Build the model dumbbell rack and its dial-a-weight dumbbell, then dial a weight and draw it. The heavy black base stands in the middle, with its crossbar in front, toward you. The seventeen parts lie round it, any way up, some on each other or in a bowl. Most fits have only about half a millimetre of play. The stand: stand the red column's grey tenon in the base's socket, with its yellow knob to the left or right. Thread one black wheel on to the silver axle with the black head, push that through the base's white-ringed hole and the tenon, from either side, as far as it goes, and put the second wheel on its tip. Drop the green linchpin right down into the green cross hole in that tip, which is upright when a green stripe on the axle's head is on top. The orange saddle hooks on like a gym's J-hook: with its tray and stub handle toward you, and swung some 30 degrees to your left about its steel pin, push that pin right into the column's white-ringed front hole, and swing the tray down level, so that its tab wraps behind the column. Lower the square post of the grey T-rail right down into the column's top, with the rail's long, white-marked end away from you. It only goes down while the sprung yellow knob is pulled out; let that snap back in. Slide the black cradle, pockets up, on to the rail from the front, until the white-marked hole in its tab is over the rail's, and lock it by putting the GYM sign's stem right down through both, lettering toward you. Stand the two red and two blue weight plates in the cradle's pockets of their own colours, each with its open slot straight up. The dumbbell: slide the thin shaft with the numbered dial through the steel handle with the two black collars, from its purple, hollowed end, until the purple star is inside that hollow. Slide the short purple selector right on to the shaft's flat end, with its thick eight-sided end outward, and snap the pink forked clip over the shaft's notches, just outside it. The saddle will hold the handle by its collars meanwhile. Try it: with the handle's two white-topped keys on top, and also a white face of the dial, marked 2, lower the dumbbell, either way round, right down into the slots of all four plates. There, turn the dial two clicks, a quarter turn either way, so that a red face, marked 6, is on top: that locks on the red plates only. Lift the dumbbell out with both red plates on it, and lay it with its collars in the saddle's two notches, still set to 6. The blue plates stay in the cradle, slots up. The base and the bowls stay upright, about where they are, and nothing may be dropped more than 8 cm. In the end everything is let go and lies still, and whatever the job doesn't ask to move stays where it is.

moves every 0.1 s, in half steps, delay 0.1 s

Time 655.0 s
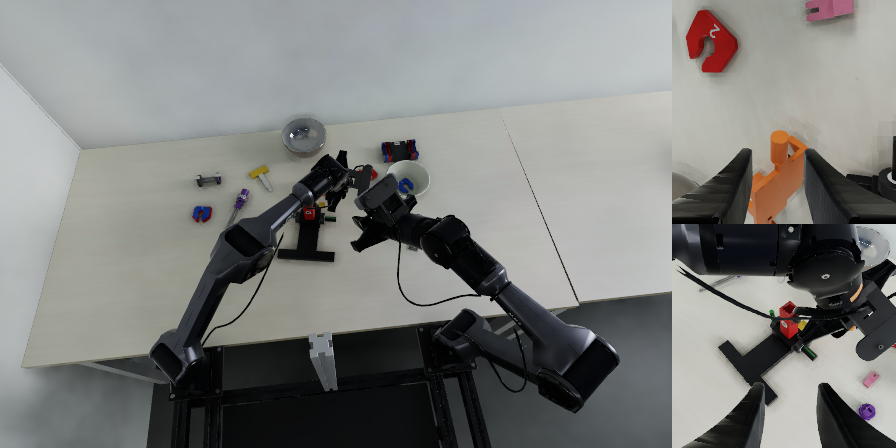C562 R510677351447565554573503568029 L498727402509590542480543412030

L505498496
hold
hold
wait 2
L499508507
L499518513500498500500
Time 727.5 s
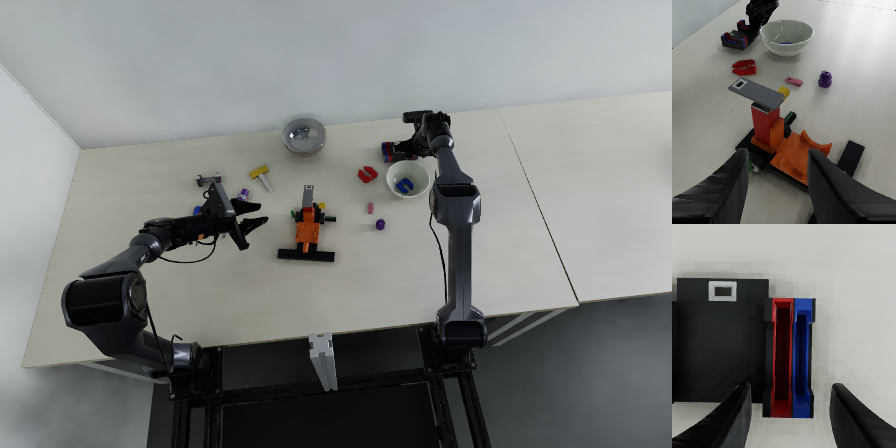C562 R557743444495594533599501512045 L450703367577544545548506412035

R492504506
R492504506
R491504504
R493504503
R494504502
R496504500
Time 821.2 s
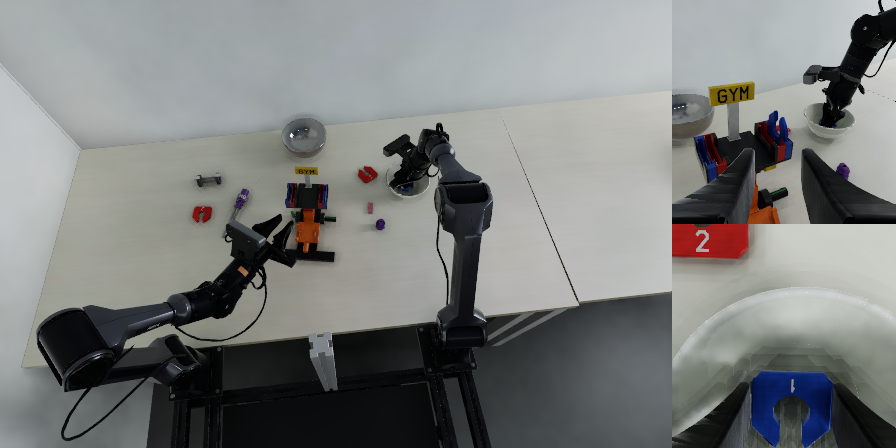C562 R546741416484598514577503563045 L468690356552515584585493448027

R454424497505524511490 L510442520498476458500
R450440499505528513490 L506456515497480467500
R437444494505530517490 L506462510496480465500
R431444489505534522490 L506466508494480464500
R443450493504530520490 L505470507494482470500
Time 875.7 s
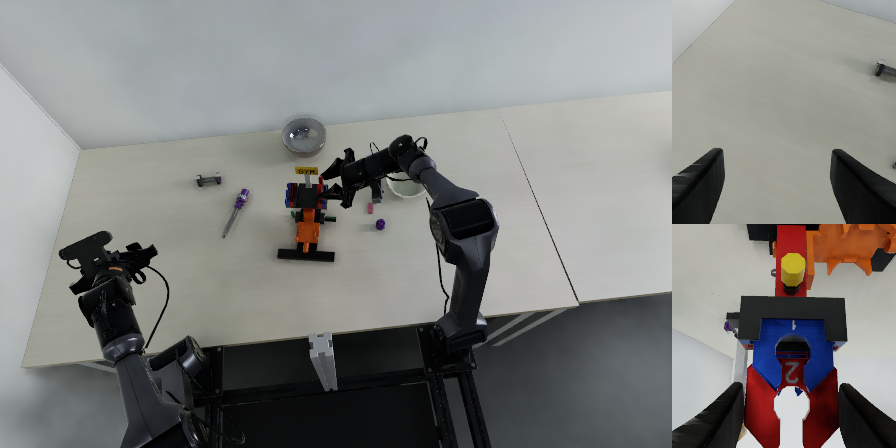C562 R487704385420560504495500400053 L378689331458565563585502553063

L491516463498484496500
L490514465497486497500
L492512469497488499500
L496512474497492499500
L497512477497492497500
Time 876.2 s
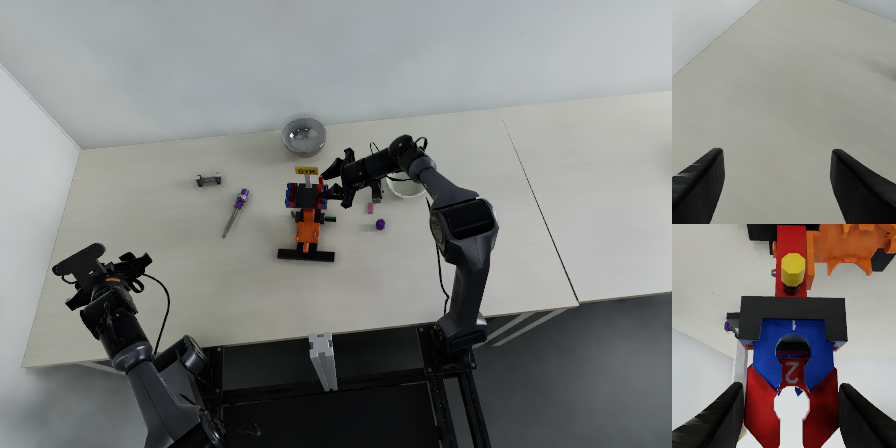C562 R487704386420560504495500400053 L375690325452564560579501562063

L498510479497492497500
L498510479497492497500
L499510481497494497500
L500508485
L503506490
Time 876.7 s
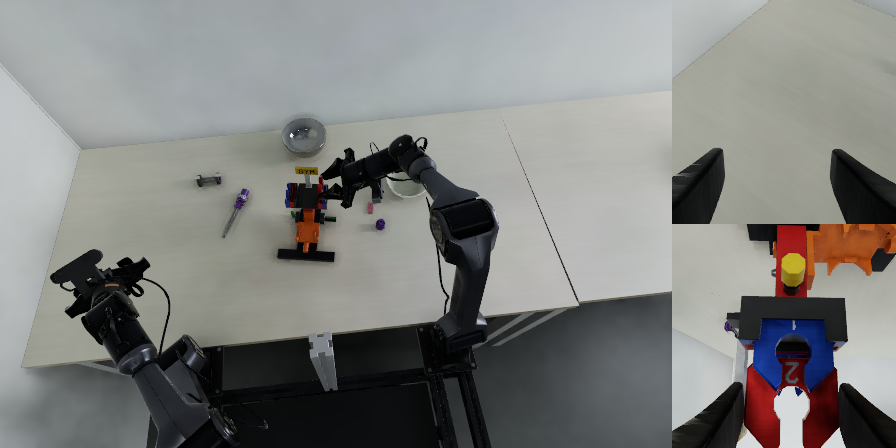C562 R487704386420560504495500400053 L374691322449564557576501565063

L504506494
L505506496
L505506496
L505504496
L503504497
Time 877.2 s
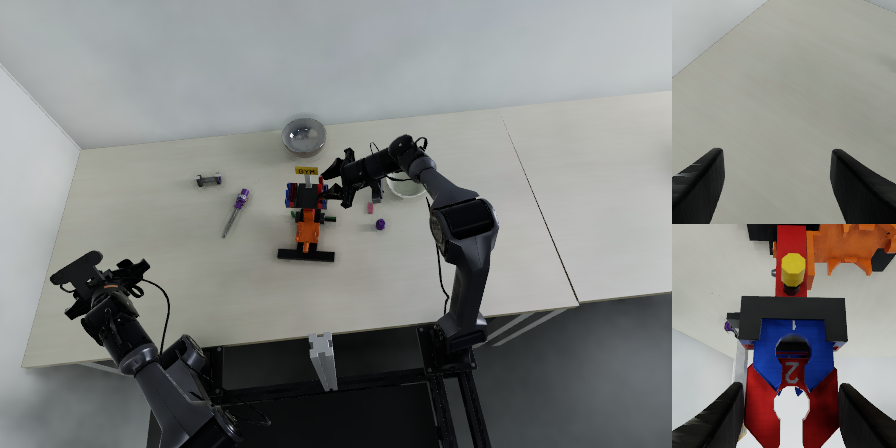C562 R487704386420560504495500400053 L375691321450565557576501565063

hold
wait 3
R503506501
R504512500
R503510501
R503510501
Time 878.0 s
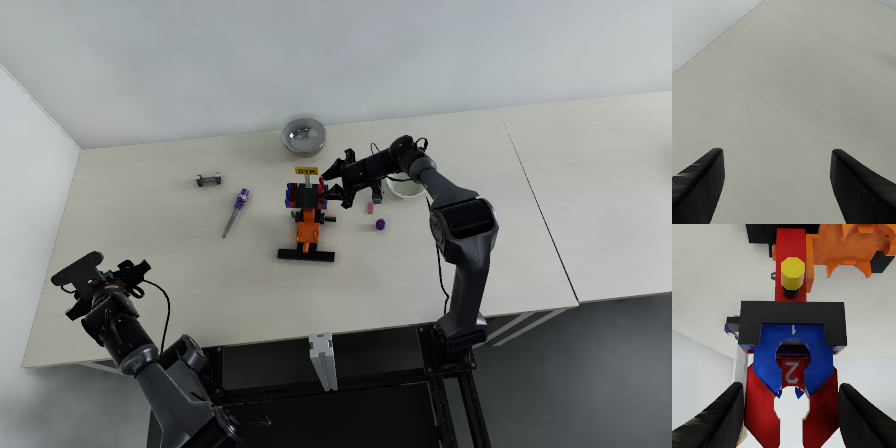C562 R488705385420560504494499400053 L375692321450566557576501565063

R501508502
R501508502
R501510502
R500506500
R500506500
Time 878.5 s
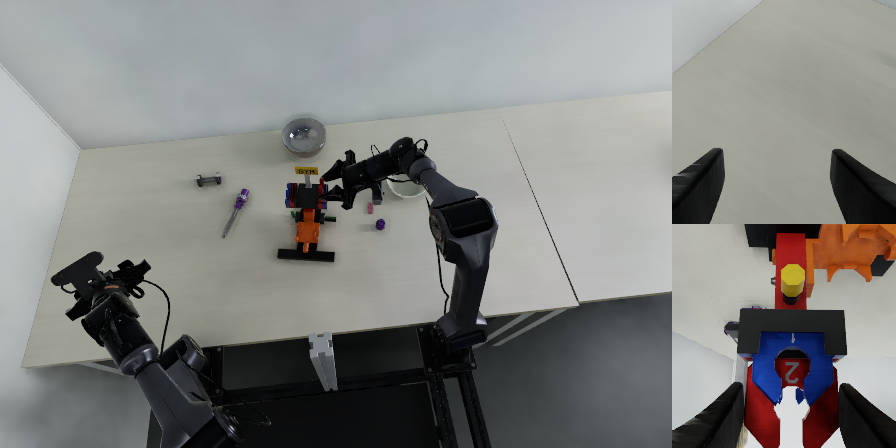C562 R488706386420560504495499400053 L375692321450566557576501565063

R500506500
R500506500
R500506500
R500504500
R500504500
hold
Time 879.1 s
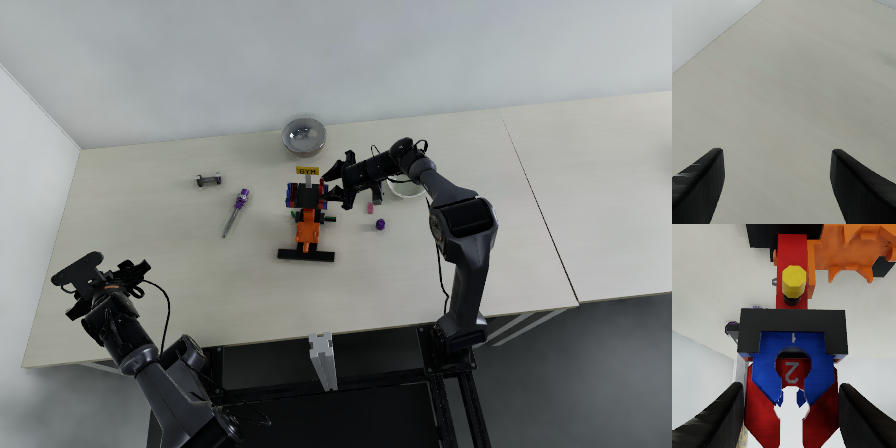C562 R488706386420560504494500400053 L375692321450566557576501565063

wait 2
R502502499
R504500498
R504500500
R506502500
R506504500
R504508498
R502508499
R502510499
R504514498500500500490
R504516498502498504490
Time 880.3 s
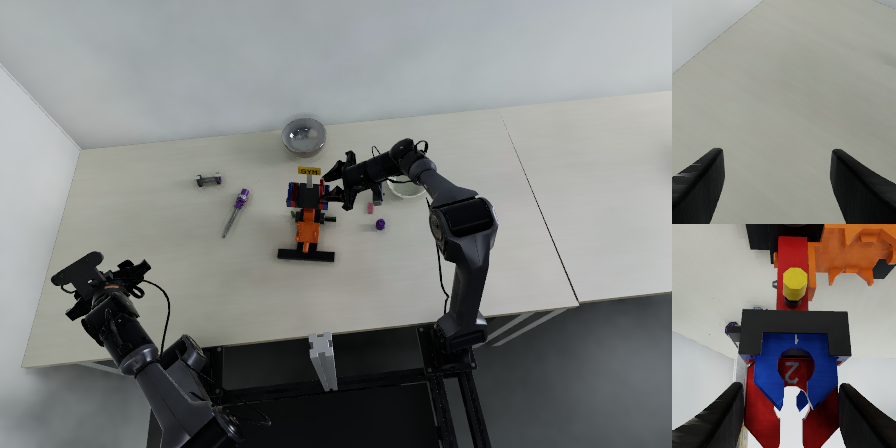C562 R488707386420559504494500400053 L375692321450566557576501565063

R504516500502496504490
R504514500500496506490
R506510500
R506506498
R506504498
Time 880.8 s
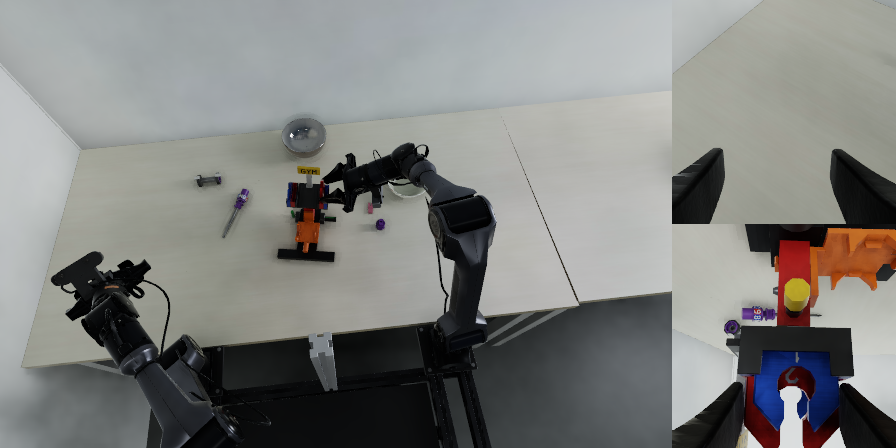C562 R488709386418556504495500400053 L375692321450566557576501565063

R506502498
R506502498
R506502498
R506502498
R504502498
R504502498
R504502498
R504502498
hold
R500500500
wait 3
R497502499
R493504499
R494504500500500500514
R496504500500500500505
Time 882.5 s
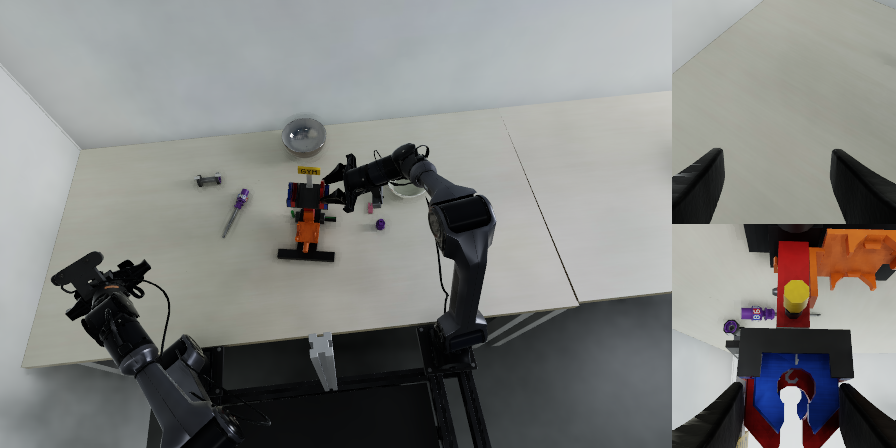C562 R488709386417556504495500400054 L375692321450566557576501565063

R496504500
R493500499
R491500499
R491500499
R491500499
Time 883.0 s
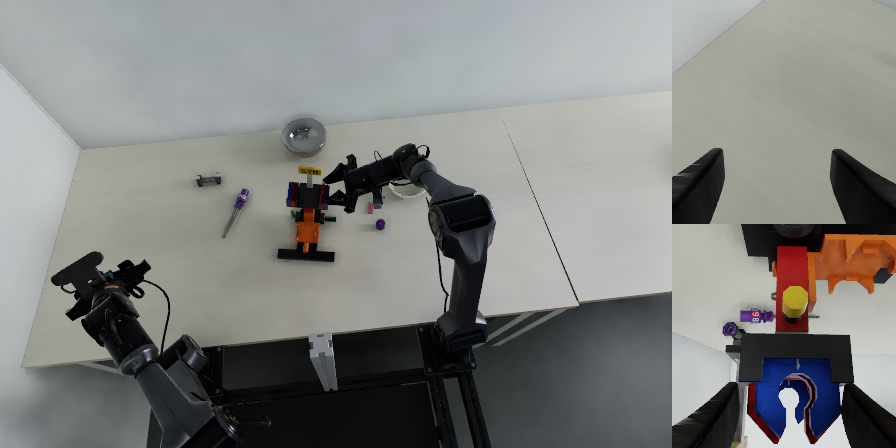C562 R488710386418556503496499400058 L375692321450566557576501565063

R494500500
R494500502
R507482501
R522464502
R530450500
R539438499
R526442500
R513454499
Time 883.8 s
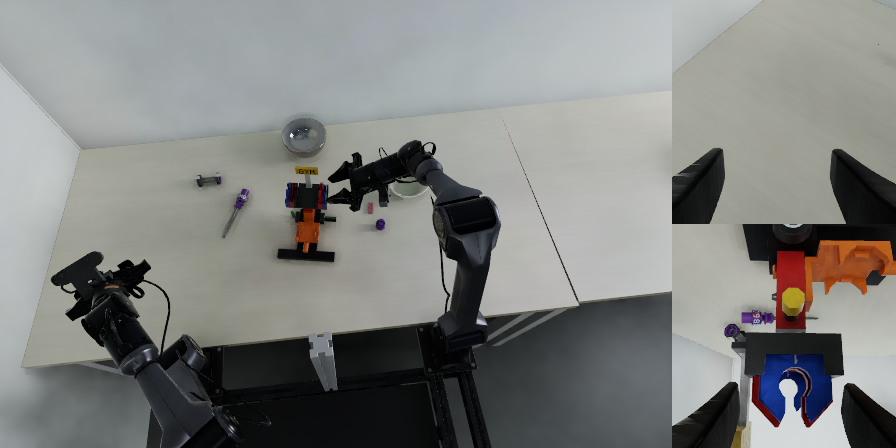C562 R493707386419558503495499400058 L375692321450566557576501565063

R504466498
R502470499
R502470499
R502470499
R503474501
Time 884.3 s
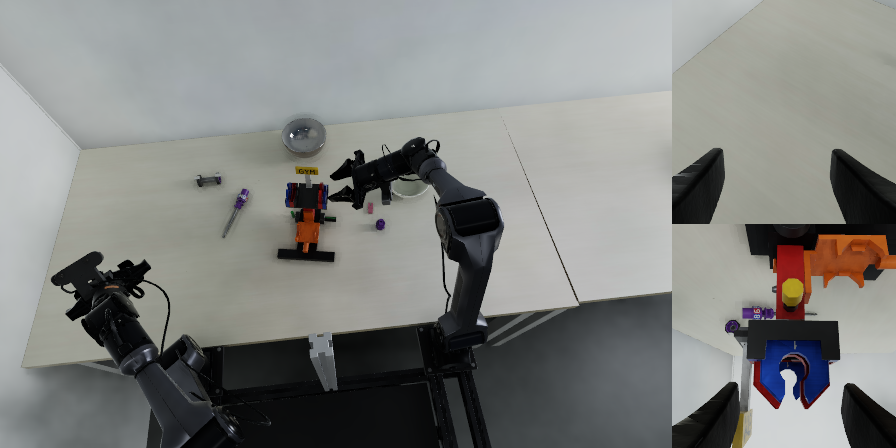C562 R493705386418557503496499400058 L375692321450566557576501565063

R501484502
R500492500
hold
hold
hold
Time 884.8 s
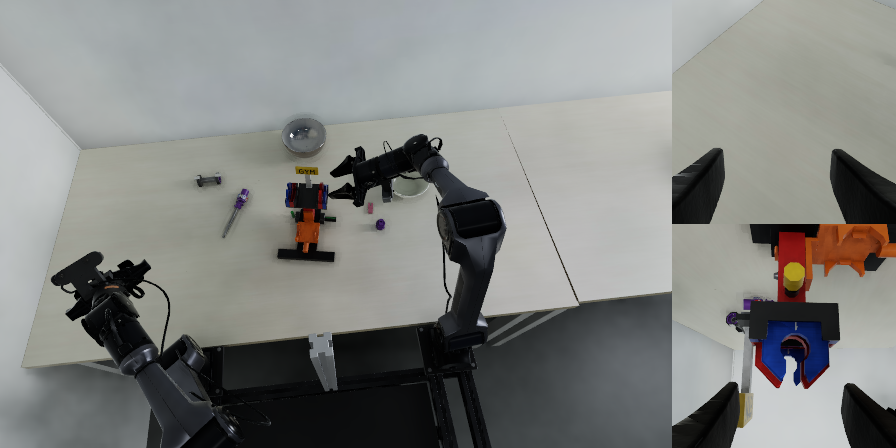C562 R494702386418557503496499400058 L375692321450566557576501565063

hold
R501494513514494497500
R501488523529486492500
R503492529539480489500
R504504531541476485500
R507516532541474483500
R507526534540472481500
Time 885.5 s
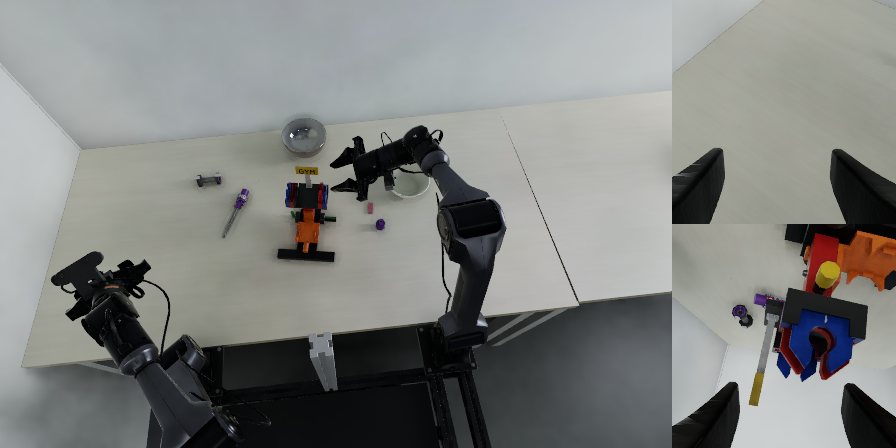C562 R495699390420560506507519402058 L375692321450566557576501565063

R509530533539472480500
R508532531539472480500
R509532533537472480500
R509534533537470480500
R510536535537470478500
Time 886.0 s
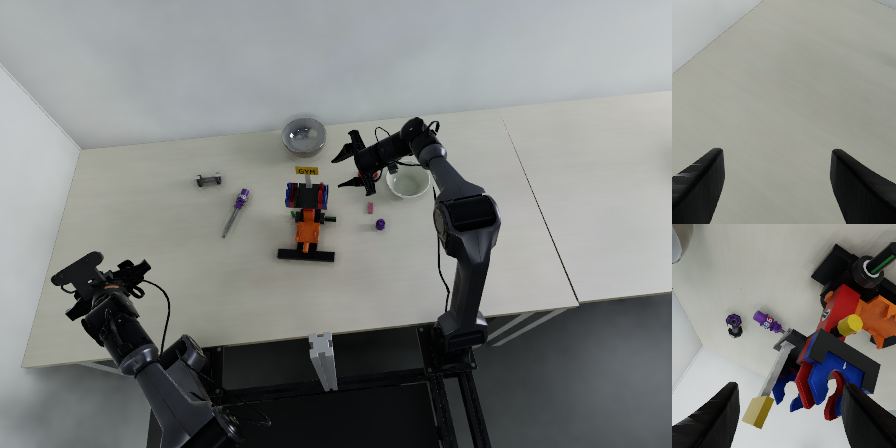C562 R497702396426567507529541413058 L375692321450566557576501565063

R512536534537468478500
R512536534537468478500
R512534534537468478500
R512536534536468477500
R513536536536466477500
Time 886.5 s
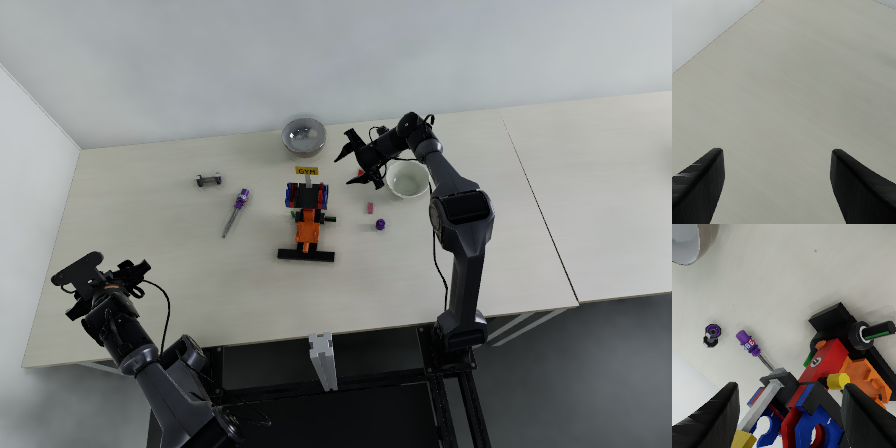C562 R501707401434575509552553433058 L375692321450566557576501565063

R513536536536466477500
R513536536534466477500
R515536537533466476500
R515536537533464476500
R515536537531464476500
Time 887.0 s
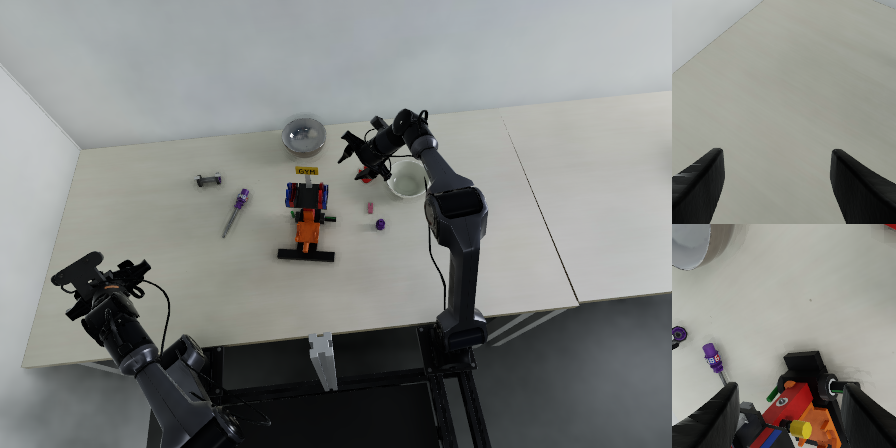C562 R505712407444582511573556460058 L375692321450566557576501565063

R515536537531462476500
R515534537531462474500
R515534537531462474500
R516534539529462475500
R516536539528462473500
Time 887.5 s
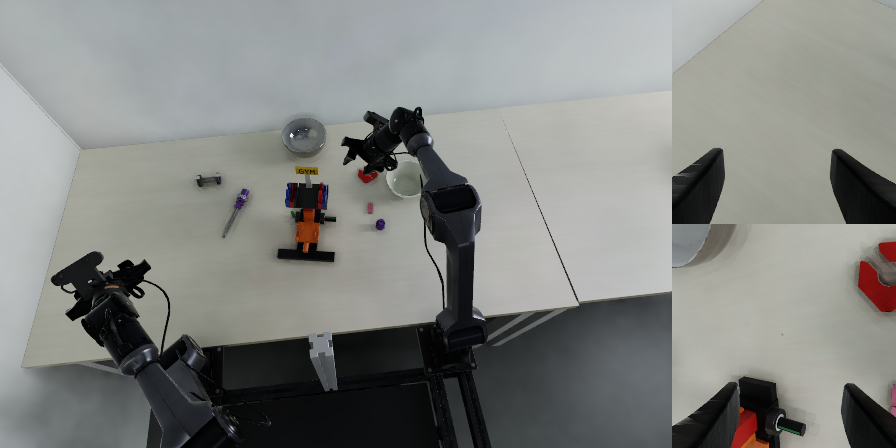C562 R509717413454588514587548490058 L375692321450566557576501565063

R518536538528462473500
R517536536527460472500
R517536536525460472500
R518534538524460473500
R519536535524458473500
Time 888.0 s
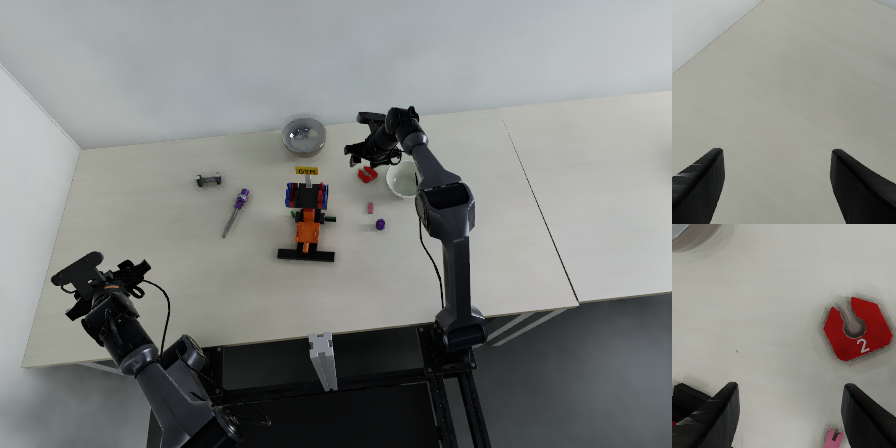C562 R514723419465592517593531520058 L375692321450566557576501565063

R519538535523458471500
R520540533521458472500
R517540530517460473500
R510530524513470479500
R507530517509478485500
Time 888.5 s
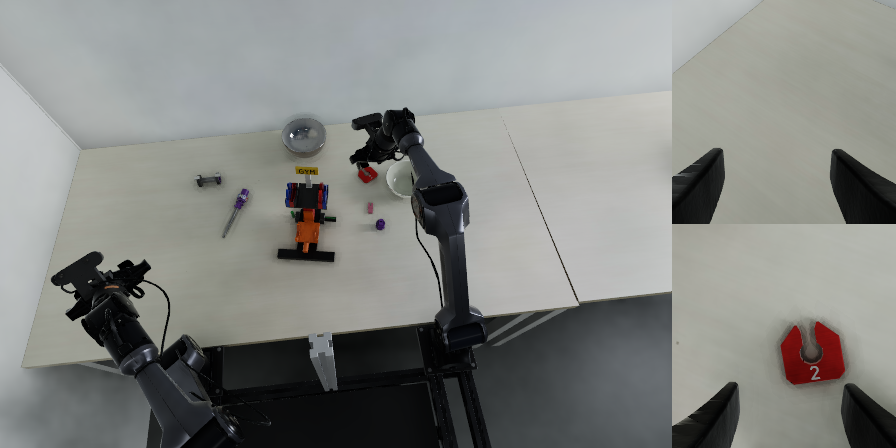C562 R519729424476595520588512547058 L375692321450566557576501565063

R502528510506482489500
R501528508504484490500
R501528508504484490500
R499526507505486491500
R499526507505486491500
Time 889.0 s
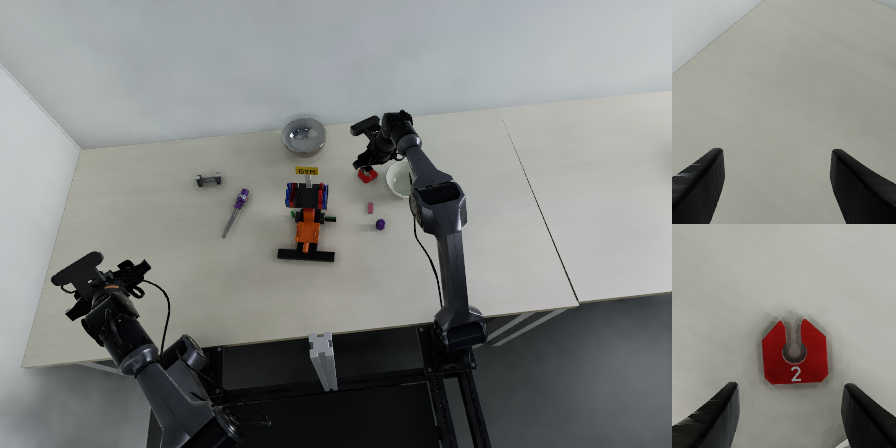C562 R521733425481596519583505555058 L375692321450566557576501565063

R499526507503486492500
R498526505502490495500
R495520504503492497500
R493514505503494497500
R493512505504496498500
